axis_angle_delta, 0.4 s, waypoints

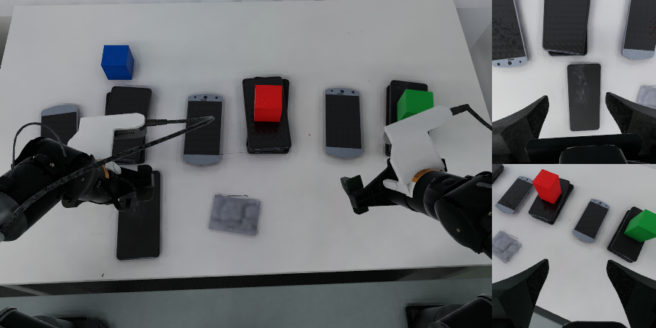R 229 -199 115, 52 20 -83, 37 -93 1, 93. L 228 212 71, 21 -1 -98, 6 -100 3, 93. Camera -13 11 728, 40 -2 -92, -2 -100 1

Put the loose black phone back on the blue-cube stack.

right position: 0.0 0.0 0.0; rotation: 0.96 -0.27 -0.01 0.1; gripper: 9.4
left position: -2.0 -1.4 -0.4; rotation: 0.85 0.25 -0.46 1.6; gripper: 9.4
